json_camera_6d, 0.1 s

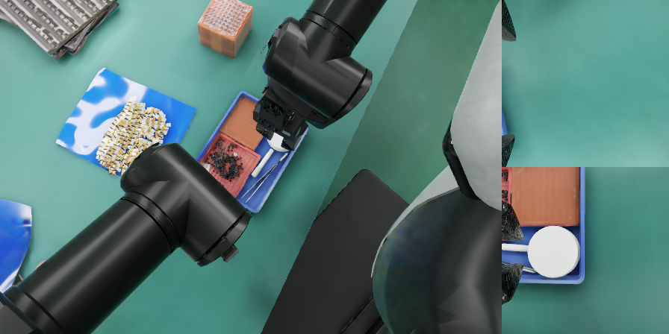R 51 -52 937, 0 26 97, 86 50 -13, 23. L -82 105 844, 0 25 97, -71 -68 18, 92. Camera 956, 0 -25 -97
{"right": {"position": [0.051, -0.052, 0.937], "rotation": [0.513, -0.829, 0.222, 0.859, 0.495, -0.133], "gripper": 0.023}, "left": {"position": [-0.082, 0.105, 0.844], "rotation": [-0.704, 0.687, -0.179, -0.710, -0.681, 0.179], "gripper": 0.092}}

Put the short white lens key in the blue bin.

{"right": {"position": [0.085, -0.097, 0.926], "rotation": [0.512, -0.830, 0.221, 0.859, 0.496, -0.125], "gripper": 0.064}, "left": {"position": [-0.082, 0.105, 0.844], "rotation": [-0.704, 0.687, -0.179, -0.710, -0.681, 0.178], "gripper": 0.092}}
